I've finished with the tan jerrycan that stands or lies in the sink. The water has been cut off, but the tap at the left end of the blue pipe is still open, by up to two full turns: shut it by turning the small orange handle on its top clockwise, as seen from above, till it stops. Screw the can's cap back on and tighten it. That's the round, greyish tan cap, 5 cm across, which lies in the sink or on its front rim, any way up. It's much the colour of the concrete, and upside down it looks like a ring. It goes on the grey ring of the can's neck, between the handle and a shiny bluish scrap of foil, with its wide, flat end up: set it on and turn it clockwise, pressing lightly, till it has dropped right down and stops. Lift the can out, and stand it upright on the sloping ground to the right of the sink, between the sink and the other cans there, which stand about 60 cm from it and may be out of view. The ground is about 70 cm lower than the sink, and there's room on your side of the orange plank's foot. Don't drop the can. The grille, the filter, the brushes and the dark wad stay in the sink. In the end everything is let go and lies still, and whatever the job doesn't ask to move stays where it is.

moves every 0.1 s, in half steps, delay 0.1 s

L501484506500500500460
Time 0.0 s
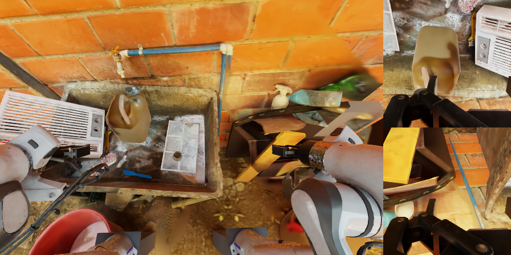C563 R592641307499587549400501496089e581599156 L410638300497586551400499496089e431599150

L501470512498500500460
L503424528498500500460
L505382543494500497460
L512360578490500497460
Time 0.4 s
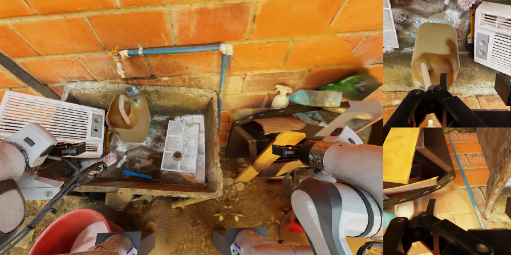C563 R592641307499587549400501496089e581599156 L409633302497585552400498496060e431598152

L520354611488500495460
L528388652485500492460
L531422682483500492467
L531460702483500492477
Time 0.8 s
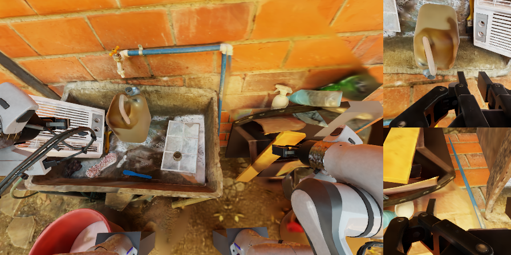C563 R592641307499587549400501496089e581599156 L410614314497586552400499496018e429586165

L530480712483500492487
L529488716485500492500
L529488718489498493500
L529486718491498493500
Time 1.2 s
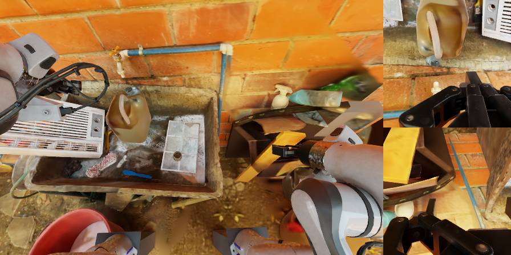C563 R592641307499587549400501496089e581599156 L413612341499589545400501497000e427574194

L529484718492498495500
L529484716492498495500
L530484712490498495500
L529486702491498493500
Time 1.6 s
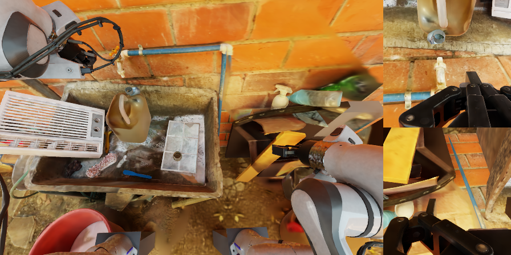C563 R592641307499587549400501496089e581599156 L416612370500590543400502497000e426572224

L528486694491498493500
L523484657492498495500
L518474629
L511458586
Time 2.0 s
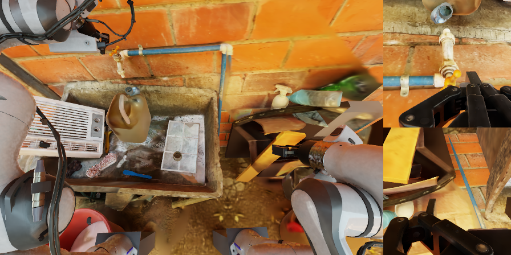C563 R592641307499587549400501496089e581599156 L419616394502593537400503497000e427581252

L507460545
L504472521
L503480510
L504486504
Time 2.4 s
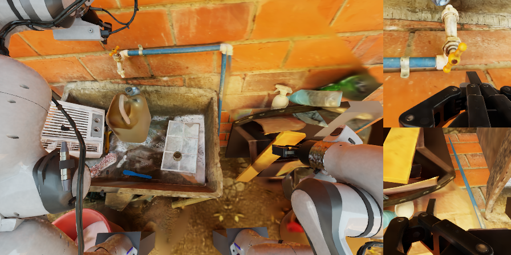C563 R592641307499587549400501496089e581599156 L420612402501592538400503497000e427588262

L504488502
L504490502
L504492502
L502496502
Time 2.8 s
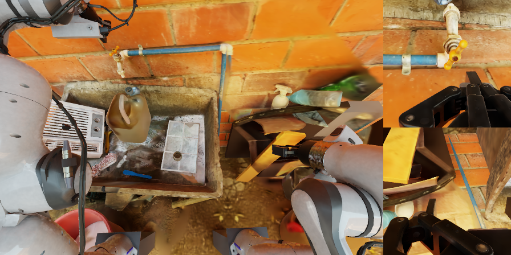C563 R592641307499587549400501496089e581599156 L420611402502592538400504496000e426589264

hold
hold
hold
hold
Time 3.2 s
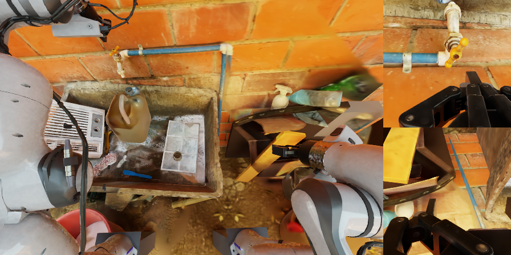C563 R592641307499587549400501496089e581599156 L420611403503592538400504496000e426590265

hold
L500508500
L500514502
L497536510
L494554515
L496568522
L497572528
L503564528
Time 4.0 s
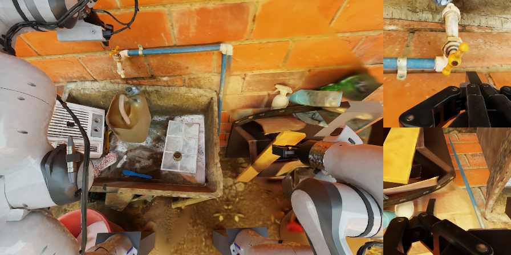C563 R592641307499587549400501496089e581599156 L419618404502593536400504495000e426591266

L509554529
L521532526
L533516526
L544504521
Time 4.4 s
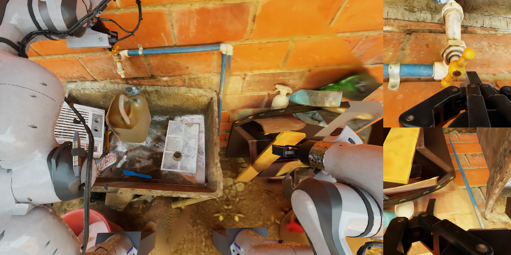C563 R592641307499587549400501496089e581599156 L420625408503593536400505495000e426593268

L548496517
L551496510
L550496503
L540498498
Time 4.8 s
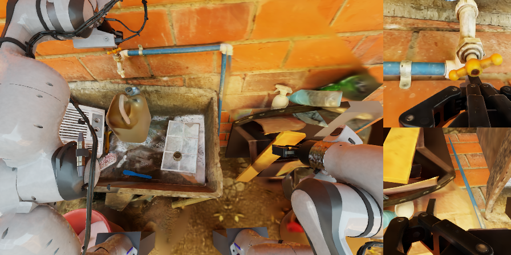C563 R592641307499587549400501496089e581599156 L425625409504593537400506496000e428593268

L531500493
L521500488
L514500485
L510500481
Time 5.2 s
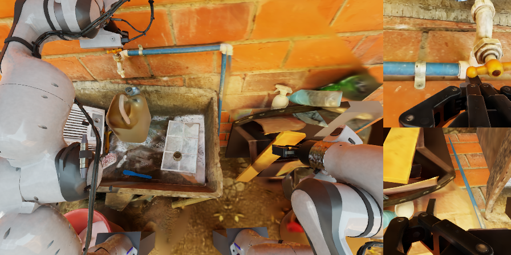C563 R592641307499587549400501496089e581599156 L430625409505593537400507496000e429593268

L509498477
L509498477
L506500479
L504500480
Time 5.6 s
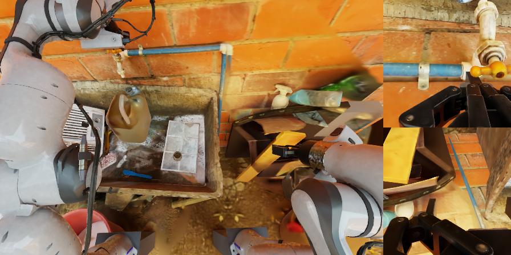C563 R592641307499587549400501496089e581599156 L431625408505593537400507496000e429592267

L502502484503500506500
L501502486503500506500
L501502486503500506500
L502508484
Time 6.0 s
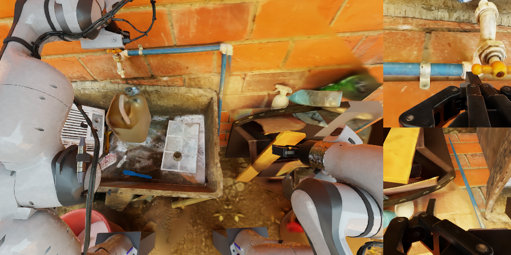C563 R592641307499587549400501496089e581599156 L432624408504592538400506496000e430591266

L500516484
L497526488
L497530494
L496526500
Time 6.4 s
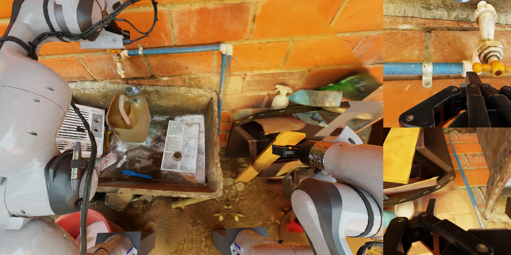C563 R592641307499587549400501496089e581599156 L432622406503592540400504496000e430588263

L498516500
L498506502
hold
L498498504
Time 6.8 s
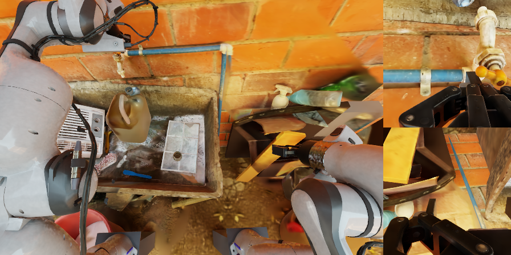C563 R592641307499587549400501496089e581599156 L432625406503592538400504496000e430588263

L498498504
L498498504
L498498504
L498498504
L498498504
L498498504
L498498504
L493498507
L489498513
L482490516
L476482520
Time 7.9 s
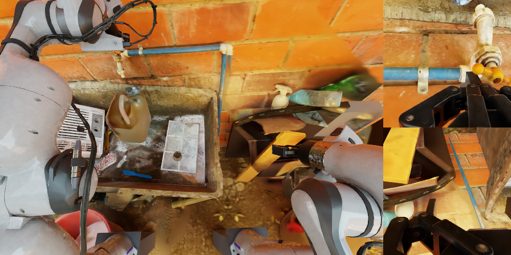C563 R592641307499587549400501496089e581599156 L431625406502592539400504496000e430589263

L474468497
L474460477
L471468451
L465480428
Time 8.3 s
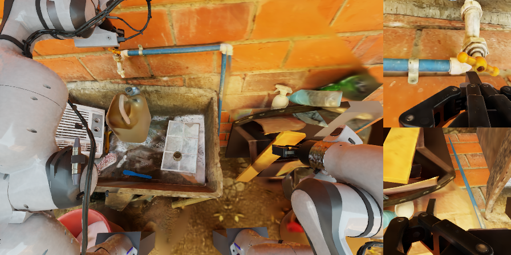C563 R592641307499587549400501496089e581599156 L426621407501592539400504494000e428589264

L466504420496506498500
L470522422496506498500
L485540450498506498500
L496552477500506496500
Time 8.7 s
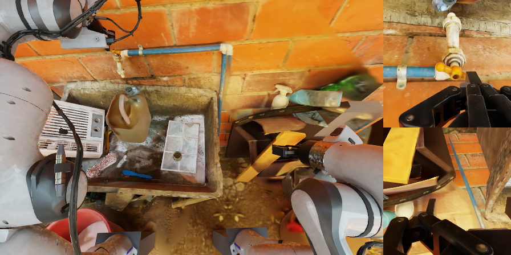C563 R592641307499587549400501496089e581599156 L420620399500593537400503493000e427585259

L498544504502506496500
L494530519504506496500
L494514534504506496500
L499506546504506496500
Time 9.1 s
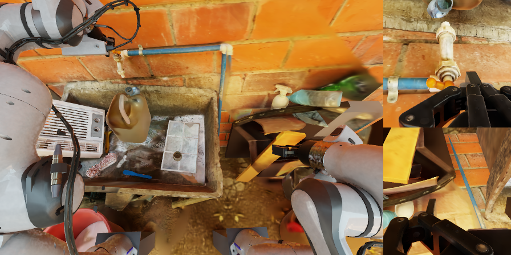C563 R592641307499587549400501496089e581599156 L418625399500593536400503493000e427585257

L510502555504506496500
L522500559504506496500
L536500554502506496500
L547498549503506494500
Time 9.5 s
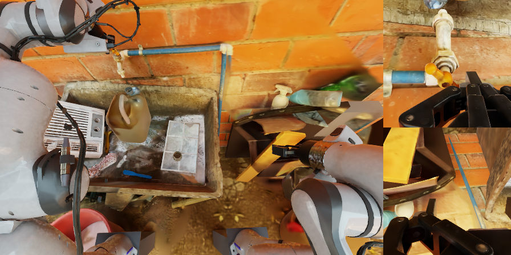C563 R592641307499587549400501496089e581599156 L417626404500593537400502493000e426588262

L560498537501506494500
L568496525501506494500
L567496513501504494500
L566496503499502494500
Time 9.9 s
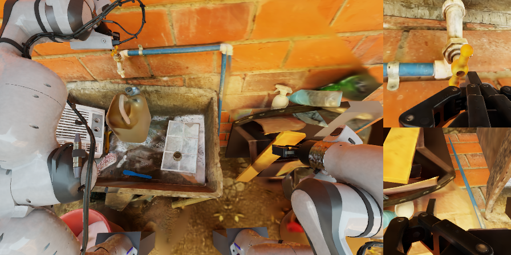C563 R592641307499587549400501496089e581599156 L421626409500592538400502495000e427592267

L559496494499502494500
L549498489
L540500486
L534500482
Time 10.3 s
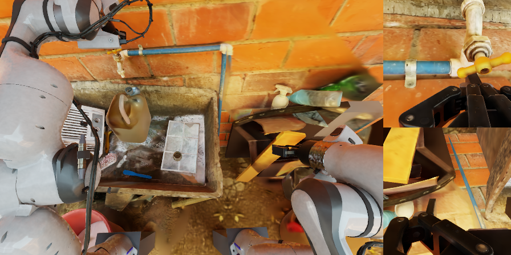C563 R592641307499587549400501496089e581599156 L427625410501592539400503495000e429592267

L529500477
L527500473
L523500472
L521500472
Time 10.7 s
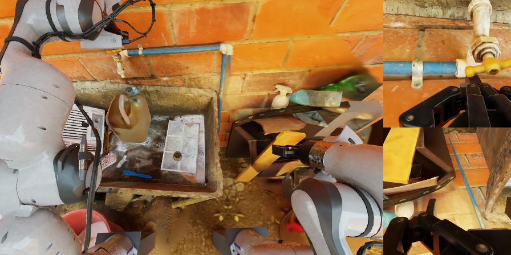C563 R592641307499587549400501496089e581599156 L429625409502592539400504495000e430592267

L519502474
L516502478
L514502479
L514502481
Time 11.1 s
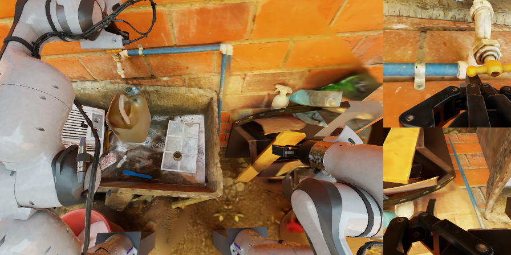C563 R592641307499587549400501496089e581599156 L430625408502592538400504496000e430591266

L514502481
L512504483
L509508487
L505512492
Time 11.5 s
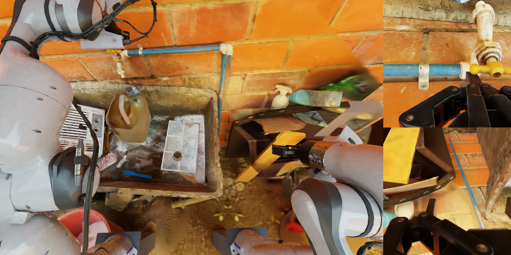C563 R592641307499587549400501496089e581599156 L431624407503592538400504496000e430590265

L502512498
L500510502
L498506504
L498500504
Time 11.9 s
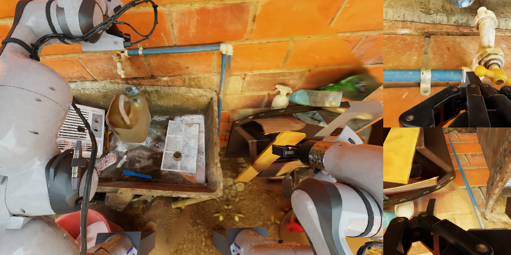C563 R592641307499587549400501496089e581599156 L432625406503593538400505496000e430589263

L498498504
L498498504
L498498504
L498498504
L498498504
L498498504
L498498504
L498498504
L498498504
L493498507
L489498513
L480488518
L474482521
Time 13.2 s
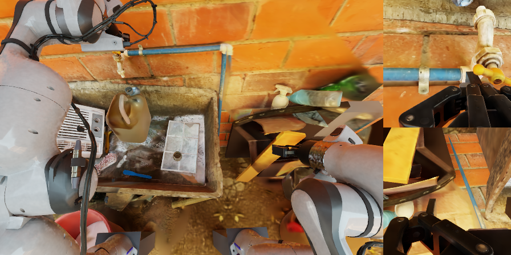C563 R592641307499587549400501496089e581599156 L431625406503592538400505495000e430589263

L472470499
L476464475
L471472449496506502500
L468482426496506502500
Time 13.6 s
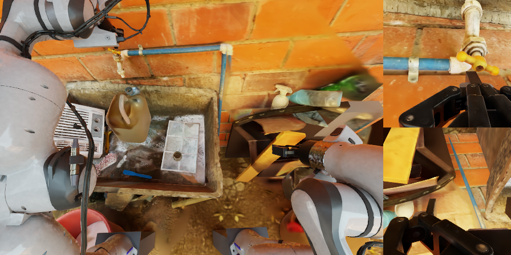C563 R592641307499587549400501496089e581599156 L426620407502592540400505494000e428589263

L468506420494506501500
L472526423494506499500
L485544452496506500500
L494556479498506500500
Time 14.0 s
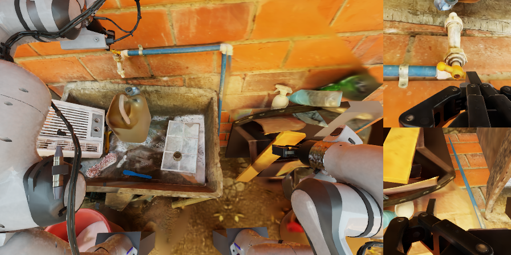C563 R592641307499587549400501496089e581599156 L420619399502592538400505493000e427584257

L494546503500506500500
L490532521500506500500
L490516533
L493508548
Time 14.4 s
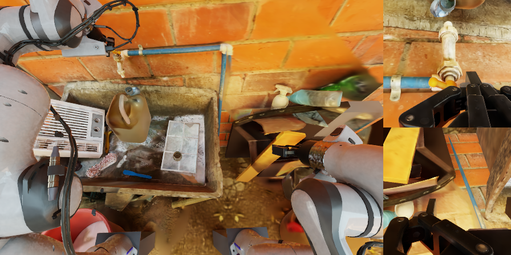C563 R592641307499587549400501496089e581599156 L418625399502593538400505494000e427584256

L506504557502506502500
L516502560500506502500
L530502556498506502500
L543502551498506500500
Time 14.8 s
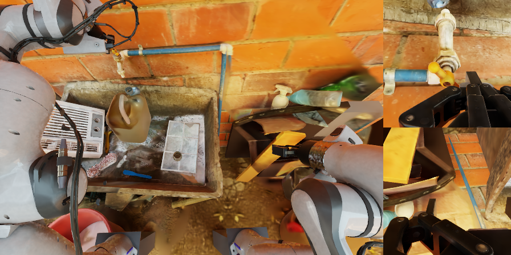C563 R592641307499587549400501496089e581599156 L417625404502592539400505494000e426587261

L554502540
L563500529
L563500513
L562500503
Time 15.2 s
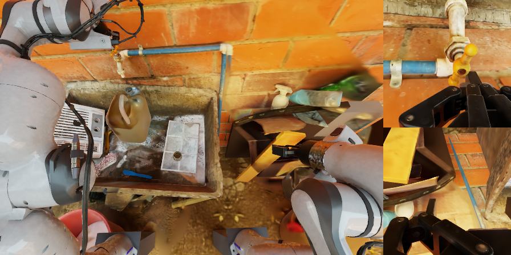C563 R592641307499587549400501496089e581599156 L422625409502592540400505495000e427591266

L553502494
L541502488
L532504483
L526504479
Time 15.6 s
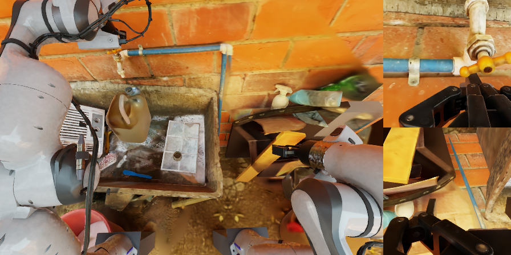C563 R592641307499587549400501496089e581599156 L428625410504592540400506496000e429591266

L523504476494500503500
L521504472494500503500
L517504470494500503500
L513504469494500503500
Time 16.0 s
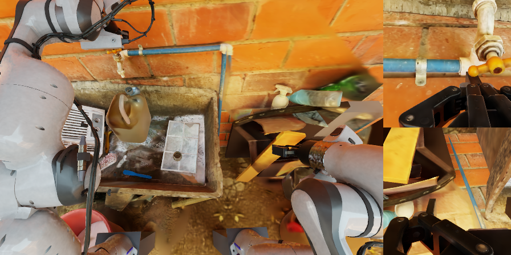C563 R592641307499587549400501496089e581599156 L431624410504592540400506496000e429591266

L509506471496500504500
L507506475496500504500
L507506477496500504500
L506506481496500504500
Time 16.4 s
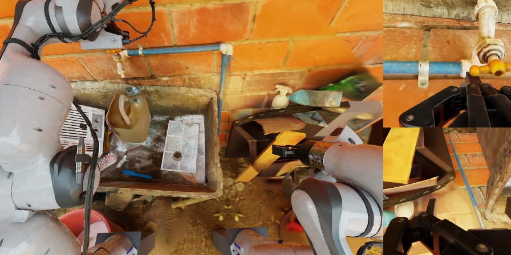C563 R592641307499587549400501496089e581599156 L431624408505592540400507496000e430590265

L506508481496500504500
L506506483
L506506485
L506506485
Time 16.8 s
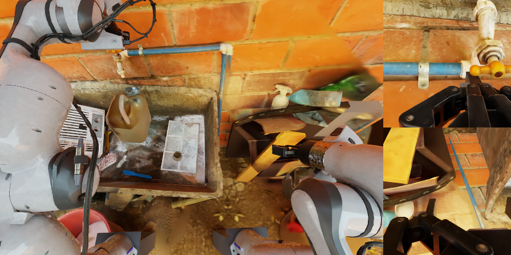C563 R592641307499587549400501496089e581599156 L431624408503592540400505496000e430590265

L506508485
L506508485
L506508485
L506508485
L506508485
L506508485
L506508485
L505504488
L505500494
L504478496
L504456496
L500438464494500499540
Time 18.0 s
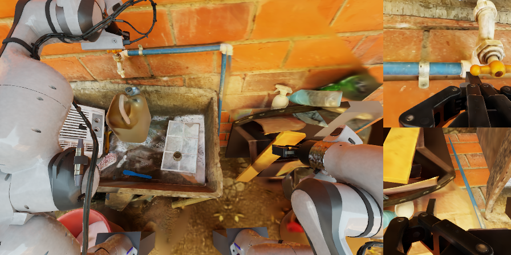C563 R592641307499587549400501496089e581599156 L431623408503592540400505496000e430589264

L495432437494498499540
L490472402492496497540
L489492412494496497540
L488532384490496495532
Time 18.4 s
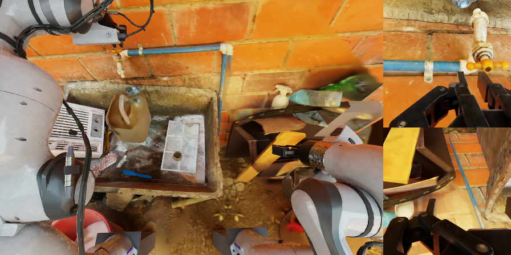C563 R592641307499587549400501496089e581599156 L431615400504593537400506495028e430586259

L487574378493496493522
L486606370493494491513
L484632370493494489500
L486642372495492489500
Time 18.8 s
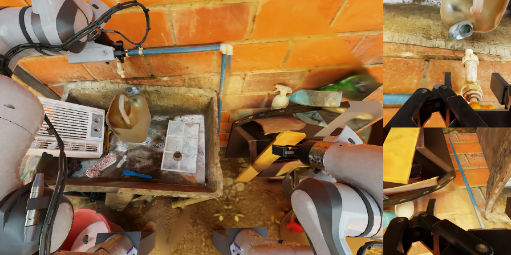C563 R592641307499587549400501496089e581599156 L430625384505595532401508492056e429577244

L486636384497492488500
L487626394497492488500
L488590422501494488500
L490558447503496490500
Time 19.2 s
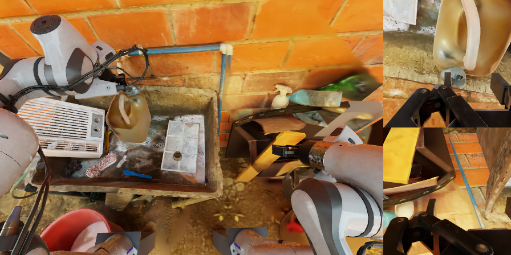C563 R592641307499587549400501496089e581599156 L428648366507596526401510488056e427573230

L492522477507498493500
L494498497507500495500
L495486512507500495500
L496482518507500495500
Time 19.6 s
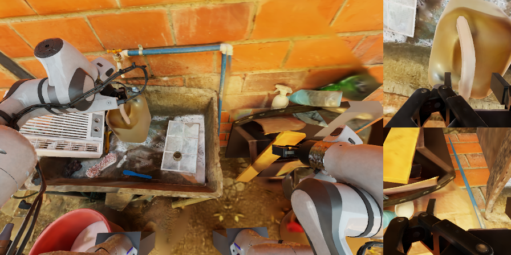C563 R592641307499587549400501496089e581599156 L427655359508596525402512487056e427572225

L496482522507500495500
L496484522507500495500
L494486519506502497500
L494488515
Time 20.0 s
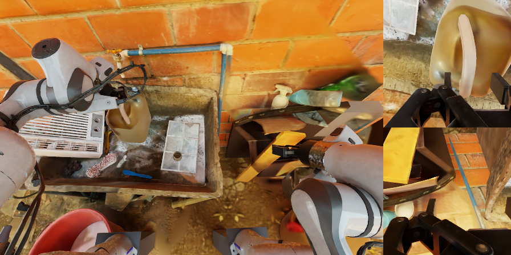C563 R592641307499587549400501496089e581599156 L427654360510596527402514486056e427572224

L497492512
L499494510
L501496506
L502500504
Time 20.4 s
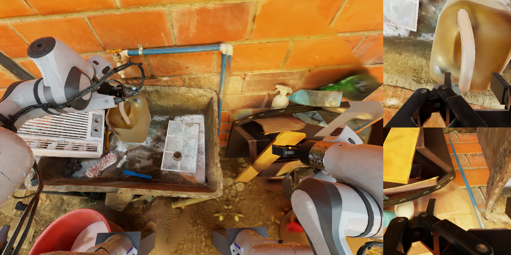C563 R592641307499587549400501496089e581599156 L427653361510595529402515487056e427572224

L502504504
L502504502
L502504502
L502504502
L502504502
hold
